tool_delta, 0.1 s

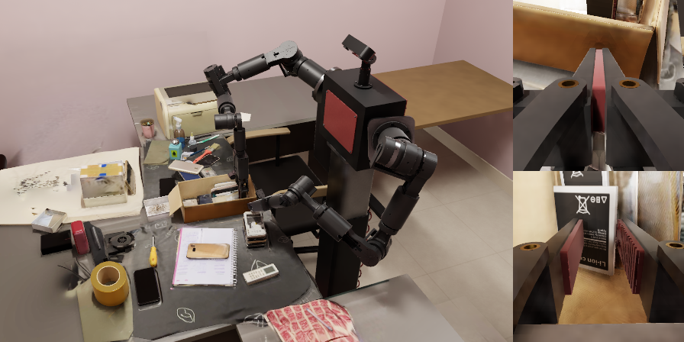R -59 1242 1608, 3 99 -10, -28 10 95, 27. L -24 1220 1535, -39 62 68, 87 1 49, 0. Camera 1282, 0 56 83, 100 0 0

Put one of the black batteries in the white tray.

R500500496516500501499 L500500500500500500500
